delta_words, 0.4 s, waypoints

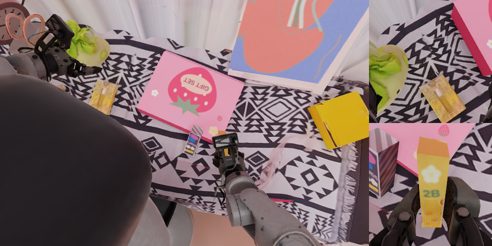R 134 888 115, -14 67 73, 98 -1 20, 25. L -277 758 372, 62 57 54, 67 -2 -74, 121. Camera 1009, 1 98 21, 100 -1 0

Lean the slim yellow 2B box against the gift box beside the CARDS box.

R left 24 down 10 near 6 tipaway 6 cw 16 tipleft 1 close 25
